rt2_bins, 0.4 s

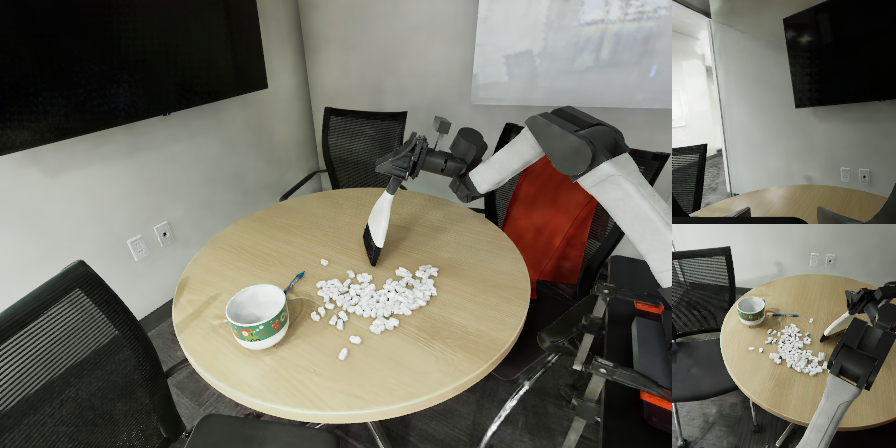R 605 -147 246, 86 41 30, 46 -88 -10, 57. Camera 214 567 548, 53 -69 -49, -82 -56 -10

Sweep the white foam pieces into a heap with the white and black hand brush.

0 128 128 126 128 128 128 61
